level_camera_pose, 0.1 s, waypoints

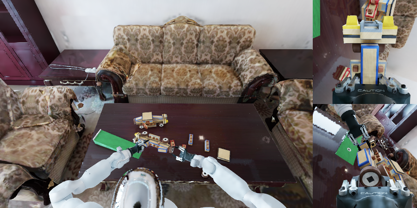R 90 1080 588, -74 35 58, 25 -65 72, 51. L -92 1119 682, 73 26 64, 1 -93 36, 31. Camera 1262, -2 71 70, 100 3 0
R523770397426535558525435572051 L477780421573526564501407536031

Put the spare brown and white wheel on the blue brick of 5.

R523771397426536557525435572011 L477780421573526564501407536000
